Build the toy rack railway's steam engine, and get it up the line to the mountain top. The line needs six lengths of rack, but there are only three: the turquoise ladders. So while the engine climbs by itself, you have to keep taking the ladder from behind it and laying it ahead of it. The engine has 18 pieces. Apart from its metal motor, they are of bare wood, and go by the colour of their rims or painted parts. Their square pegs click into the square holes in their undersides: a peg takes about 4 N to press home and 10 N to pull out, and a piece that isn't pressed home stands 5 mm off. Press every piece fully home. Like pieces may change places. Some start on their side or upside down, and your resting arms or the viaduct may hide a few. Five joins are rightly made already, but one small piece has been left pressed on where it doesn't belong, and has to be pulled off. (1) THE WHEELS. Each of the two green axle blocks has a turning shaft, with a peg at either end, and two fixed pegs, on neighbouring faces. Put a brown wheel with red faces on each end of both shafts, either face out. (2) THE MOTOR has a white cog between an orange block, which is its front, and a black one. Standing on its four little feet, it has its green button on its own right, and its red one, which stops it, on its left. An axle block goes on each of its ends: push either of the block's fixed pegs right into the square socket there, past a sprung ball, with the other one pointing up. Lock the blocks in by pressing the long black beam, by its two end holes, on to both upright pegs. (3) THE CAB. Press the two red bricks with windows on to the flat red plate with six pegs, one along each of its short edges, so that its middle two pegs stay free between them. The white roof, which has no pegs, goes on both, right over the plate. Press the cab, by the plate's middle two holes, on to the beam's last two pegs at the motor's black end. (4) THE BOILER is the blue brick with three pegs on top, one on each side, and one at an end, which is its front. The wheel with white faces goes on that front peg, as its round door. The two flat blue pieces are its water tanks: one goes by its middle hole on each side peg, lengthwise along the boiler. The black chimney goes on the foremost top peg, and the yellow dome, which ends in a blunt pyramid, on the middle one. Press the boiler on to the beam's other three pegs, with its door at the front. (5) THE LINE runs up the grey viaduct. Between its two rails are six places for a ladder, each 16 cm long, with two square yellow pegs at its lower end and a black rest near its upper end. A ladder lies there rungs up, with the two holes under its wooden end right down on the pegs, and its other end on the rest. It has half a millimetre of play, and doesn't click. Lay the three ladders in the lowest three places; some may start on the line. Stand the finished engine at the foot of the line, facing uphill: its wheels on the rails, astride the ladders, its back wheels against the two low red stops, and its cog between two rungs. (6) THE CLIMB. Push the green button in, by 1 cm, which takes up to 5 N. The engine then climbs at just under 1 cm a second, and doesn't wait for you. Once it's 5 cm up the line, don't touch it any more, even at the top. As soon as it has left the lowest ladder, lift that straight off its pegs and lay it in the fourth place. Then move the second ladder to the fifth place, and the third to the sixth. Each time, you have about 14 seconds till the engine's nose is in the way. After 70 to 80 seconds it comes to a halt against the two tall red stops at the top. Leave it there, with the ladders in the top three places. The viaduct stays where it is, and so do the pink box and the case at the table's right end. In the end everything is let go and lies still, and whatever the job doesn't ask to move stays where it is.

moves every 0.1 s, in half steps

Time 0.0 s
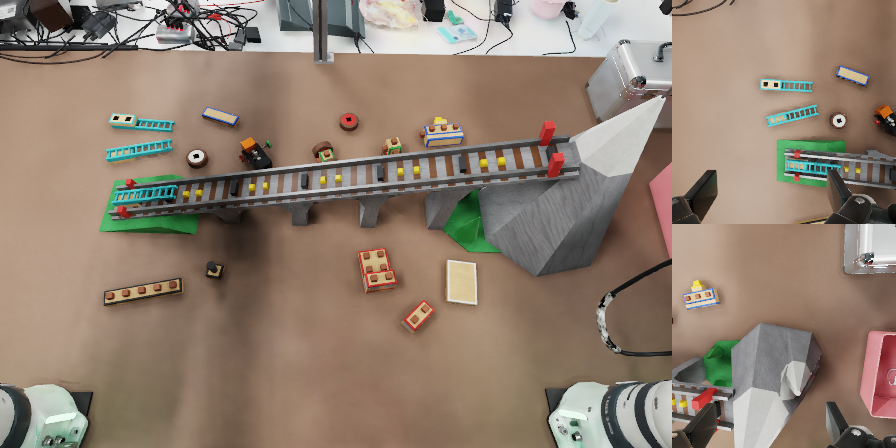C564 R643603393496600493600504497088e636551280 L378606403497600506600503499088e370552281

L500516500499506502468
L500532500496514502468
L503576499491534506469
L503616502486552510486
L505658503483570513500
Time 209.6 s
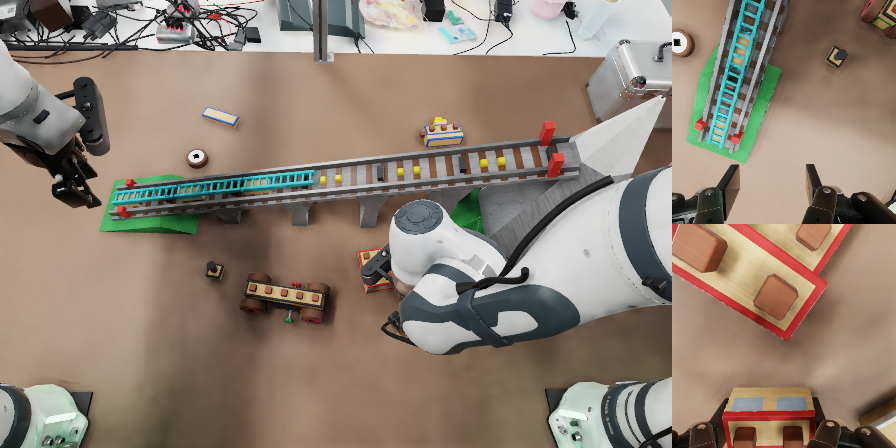C564 R552713299518597481573500569064e600556269 L402653340500600500536500407057e373548230

R502500504
R502500504
R502490504
R502480504
R502460504
R502438504
R501408506500496500490
R501386506500492500490
R500376519501468498490
R496378533502446497490
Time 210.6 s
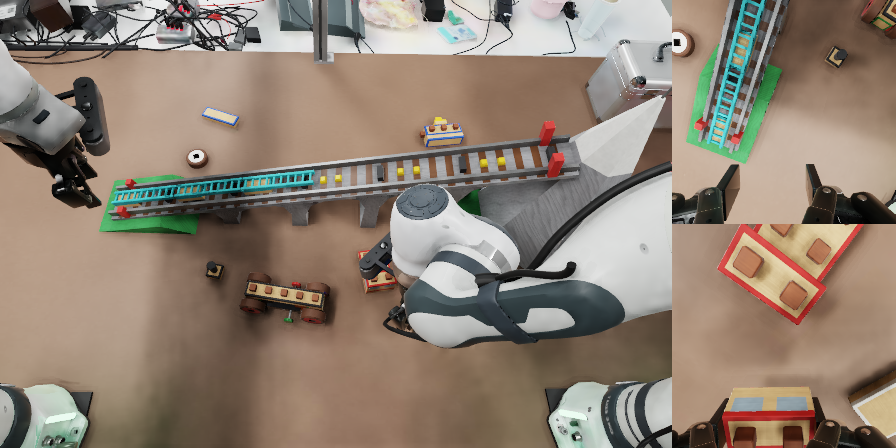C564 R550701299518597482567502574064e607552266 L402653340500600500536500407057e373548230

R491398546505422496490
R485418554506408494490
R481440557504400493490
R479454557505396491490
R476464558505396491490
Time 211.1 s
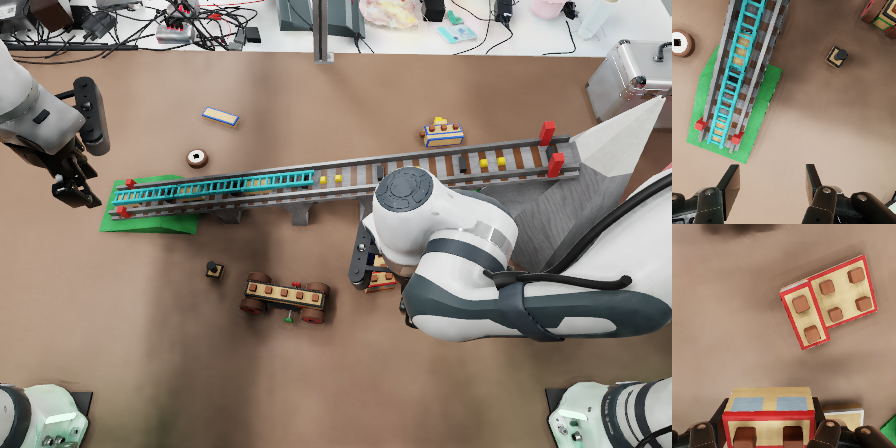C564 R546689308523597496514501599064e611550264 L402653340500600500536500407057e373548230

R475472560508394491490
R471480562508394491490
R467486564507394493490
R465492565509394494490
R464496567509394494490
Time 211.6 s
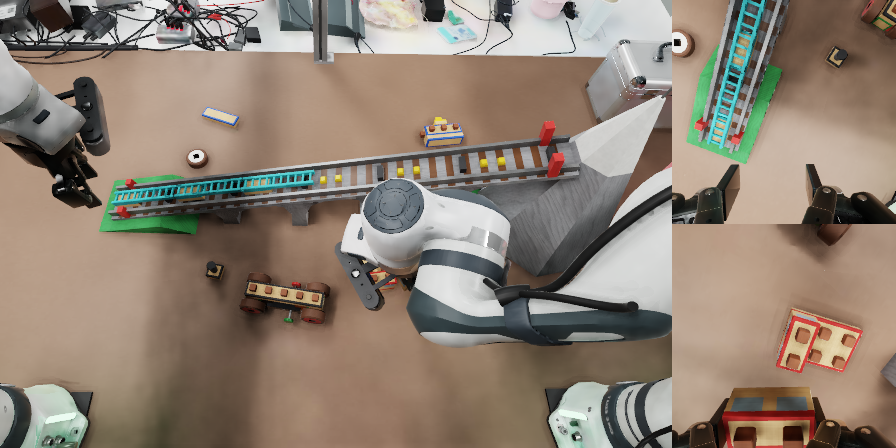C564 R541687317521597513448499585064e610550264 L402654340500600500536500407057e373548230

R465502568508396495490
R467506569508396495490
R471514569508396495490
R474520569508396495490
R475530564508398495490
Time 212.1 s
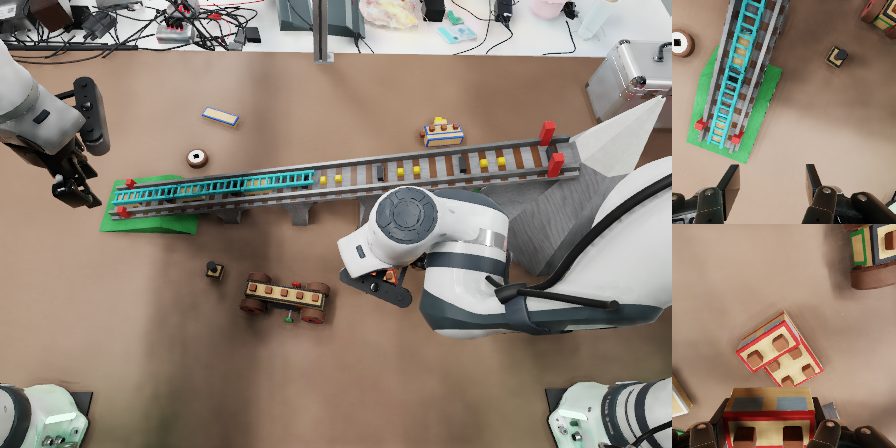C564 R533690327507597525406498533064e608552267 L402654340500600500536500407057e373548230

R477536561508402495490
R481548554508418495490
R483556546508432495490
R491552534507456497490
R494542525505472496490
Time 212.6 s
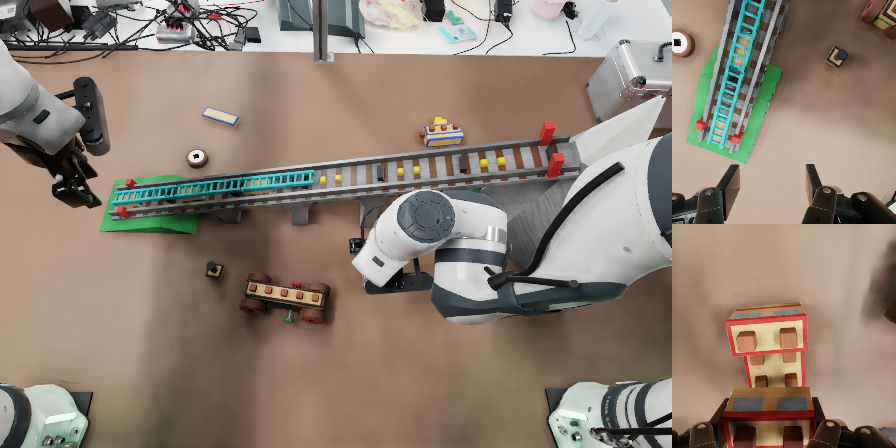C564 R530700333495596527401498488064e602555273 L402654340500600500536500407057e373548230

R495522520505486496490
R495504520507492497490
R494494522508494498490
R494490522508496498490
R496490521507498497490
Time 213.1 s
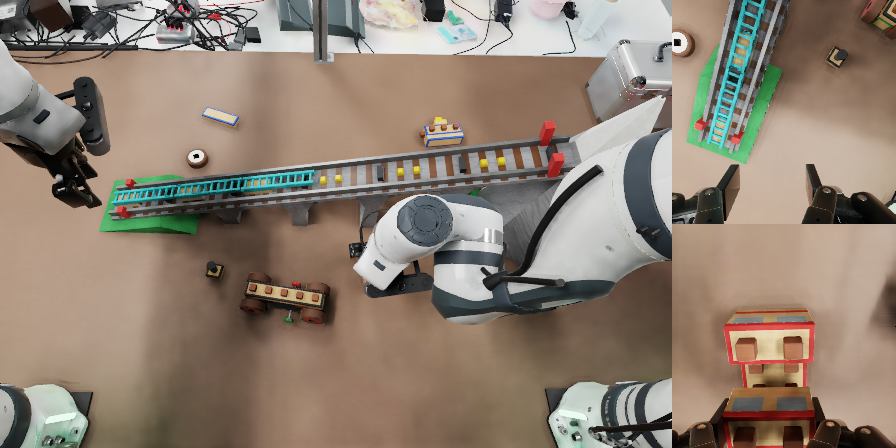C564 R530703333494596527401499484064e600557275 L402654340500600500536500407057e373548230

R496490521506498499490
R498492518
R500496512
hold
hold
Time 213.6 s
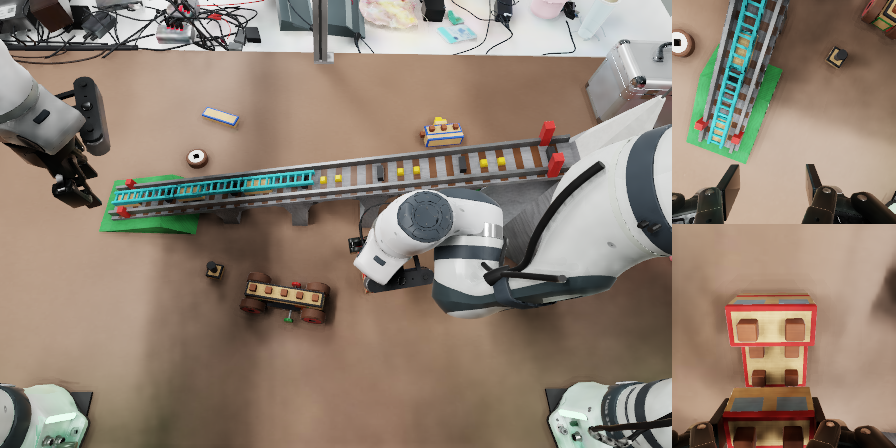C564 R529701336494596529402499482064e600557275 L402654340500600500536500407057e373548230

R500502496
R500502496
hold
hold
hold
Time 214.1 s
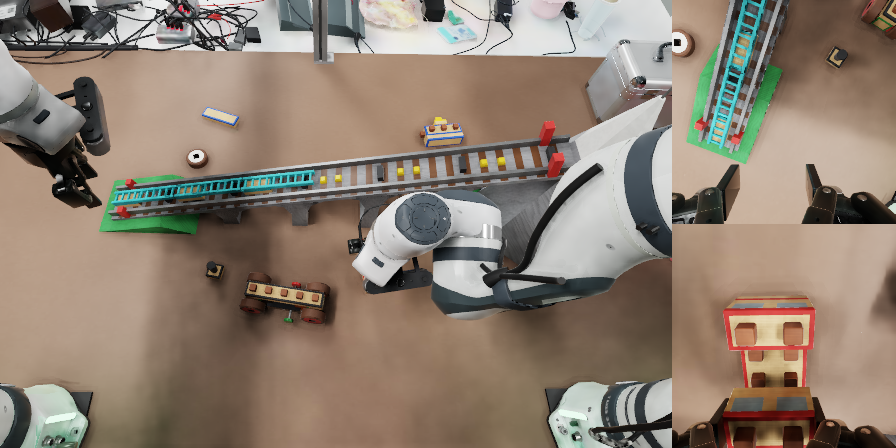C564 R529702335495596529401500483064e600557275 L402654340500600500536500407057e373548230

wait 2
R500506500
R499510497496500500490
R499518494
R497524493493500500490
R494526494493500500490
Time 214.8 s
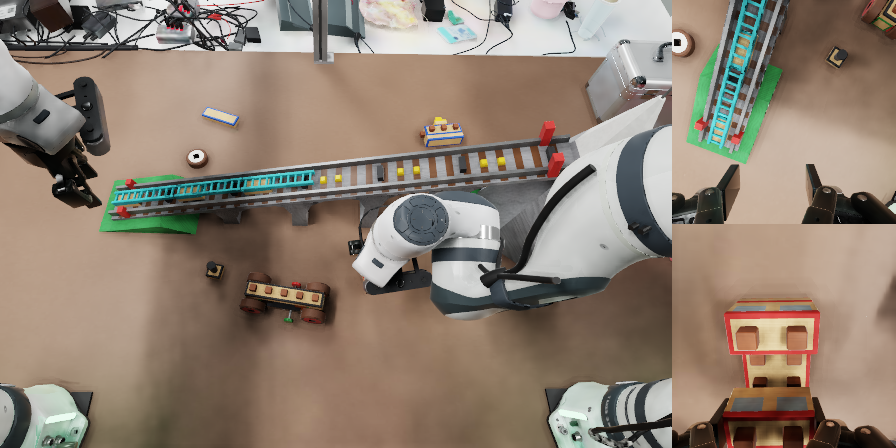C564 R530704335496596528401501483064e599558276 L402654340500600500536500407057e373548230

R494526494494500501490
R493522496493500503490
R491518495495500504490
R490512496495500504490
R490510496495500504490
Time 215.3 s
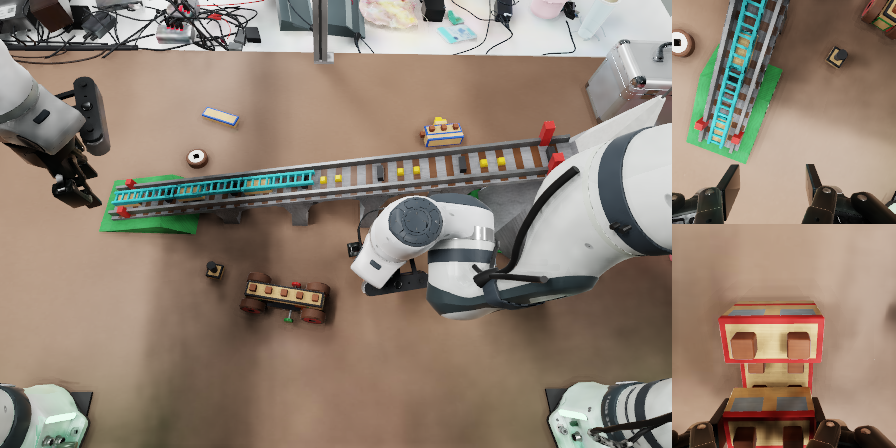C564 R530706335497596528401502483064e597559277 L402654340500600500536500407057e373548230

R491510495495500504490
R494510494495500504490
R495510492495500504490
R495510492495500504490
R495510492495500504490
R495510492495500504490
R497510493
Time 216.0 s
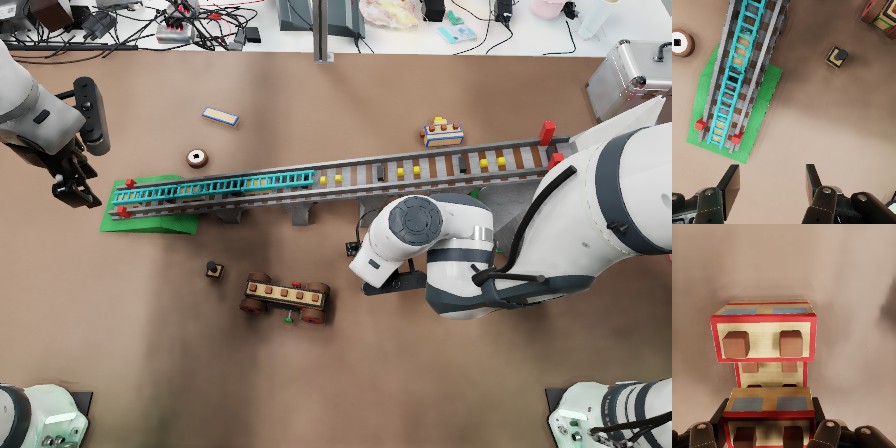C564 R529707335496596527401500484064e597560277 L402654340500600500536500407057e373548230

R501508494
R503508495
R503508495
R503508495
R503508495
R503508495
R504496493
R505482491
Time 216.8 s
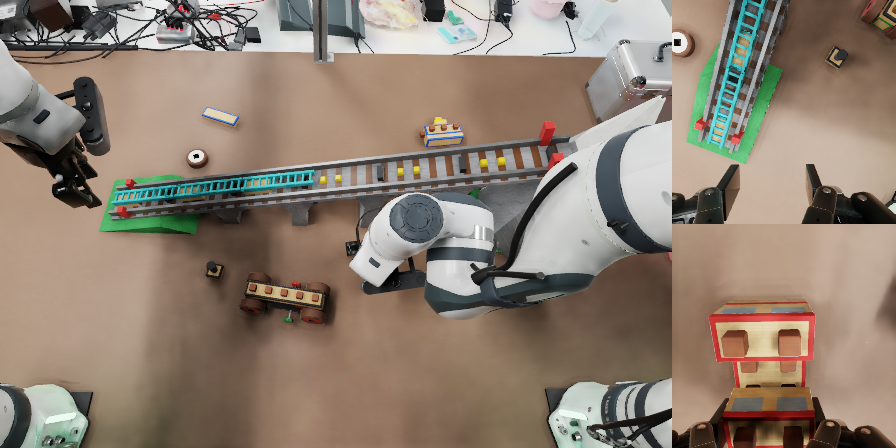C564 R529707335495596526401499484064e597560278 L402654340500600500536500407057e373548230

R505478491
R505472491
R509472494
R510472495
R511472497
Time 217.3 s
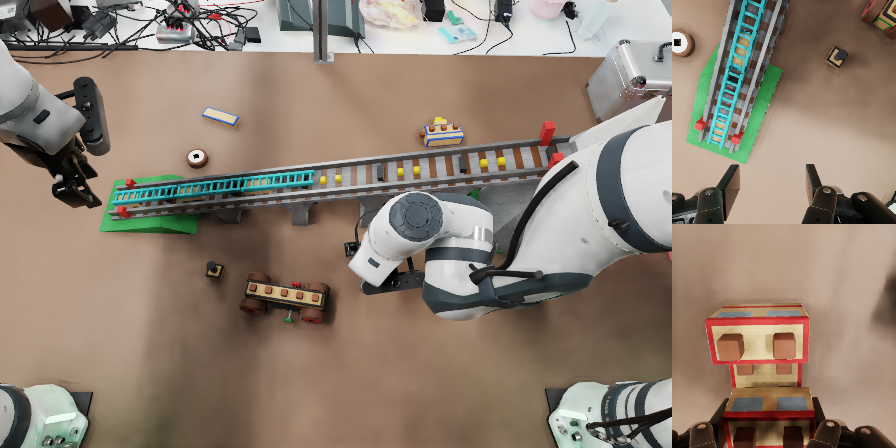C564 R528706335494597525401499483064e597560278 L402654340500600500536500407057e373548230

R511472497
R513476498
R513478498
R513488498
R511498497
R511504497
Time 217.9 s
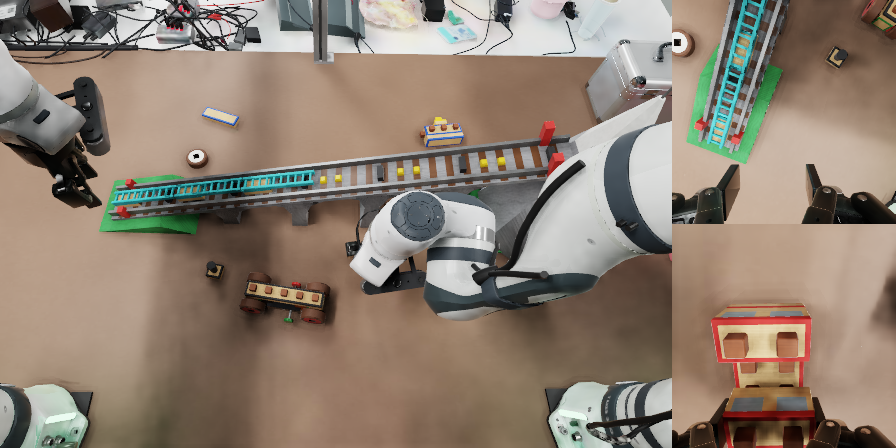C564 R529706334495597525401499483064e598559277 L402654340500600500536500407057e373548230

R507508500
R506510501
R502512504
R502512504
R500512504
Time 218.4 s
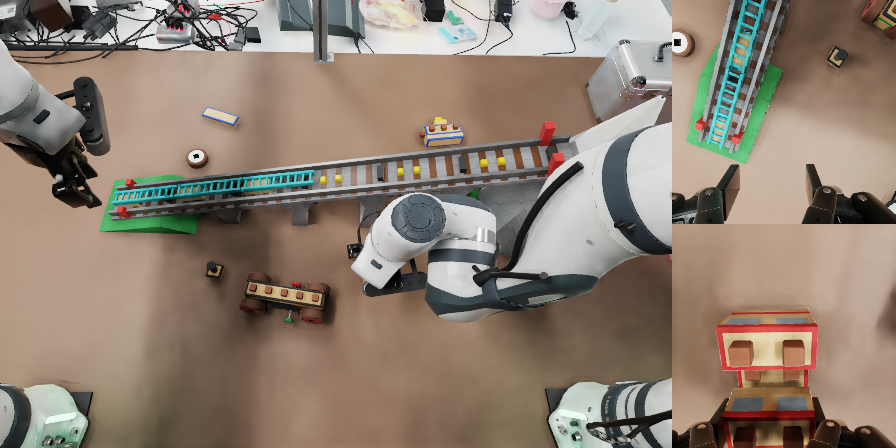C564 R530707334495597524401500483064e598559277 L402654340500600500536500407057e373548230

R499510506
R499508506
R499508506
R499508506
R499508506
R499508506
R498508503
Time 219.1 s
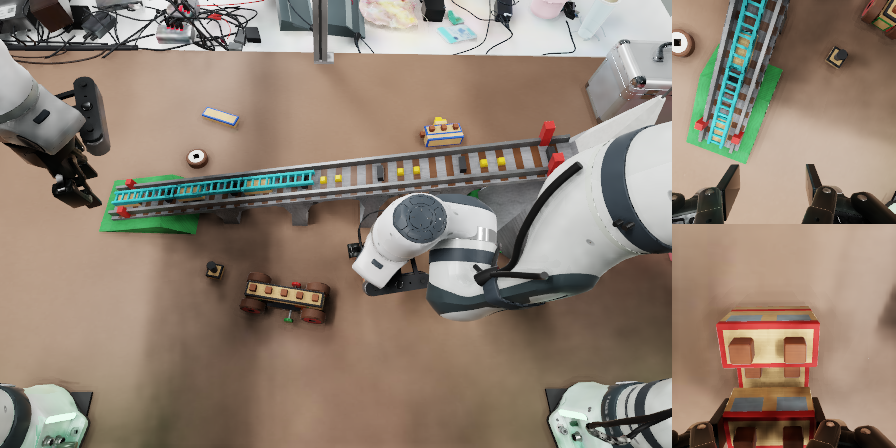C564 R530707334495597525401499483064e598559277 L402654340500600500536500407057e373548230

R499508502
R498508499
R498508499
R499508497
hold
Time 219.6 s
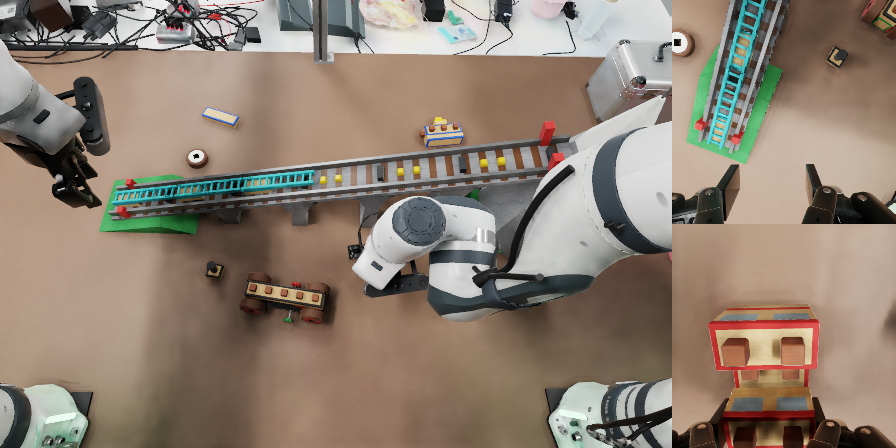C564 R530708334495597525401499483064e597560278 L402654340500600500536500407057e373548230

R494494501
R496494502
R496496502
R497496501
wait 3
R504508498499502497490
R508518495
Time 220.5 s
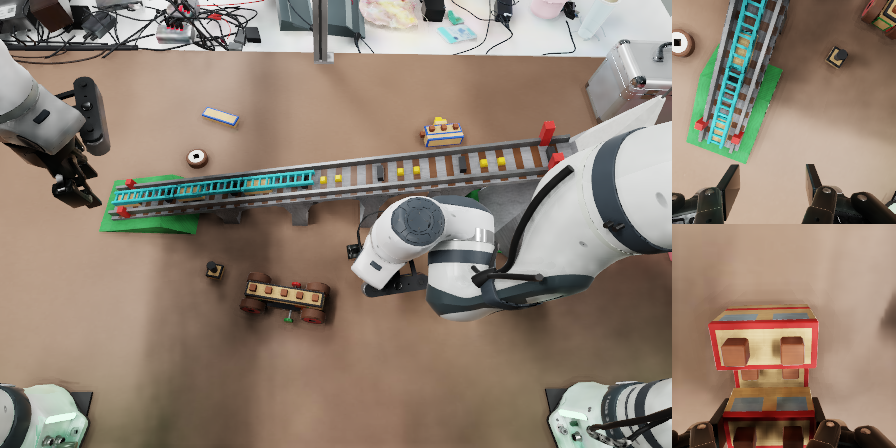C564 R529708334495597526401499483064e596560278 L402654340500600500536500407057e373548230

R511530490498502496490
R515540488496500495490
R516544486494500494490
R518548485494500494490
R518542485494500494490
